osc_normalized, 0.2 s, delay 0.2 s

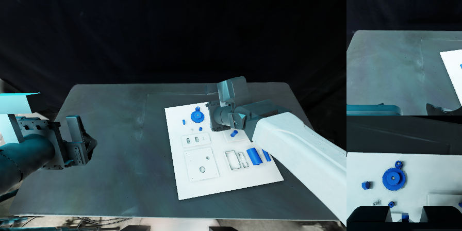R 463 -128 81, 53 11 -84, 20 -98 0, 9. L 338 258 233, 75 2 -67, 2 -100 -1, 74. Camera 232 14 552, 51 3 -86, 1 -100 -2

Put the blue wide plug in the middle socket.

[-0.045, 0.078, -0.050, -0.001, 0.015, -0.003, 1.00, 0.000, 0.000, 0.000, 0.000, 0.000, 0.000, -1.00]
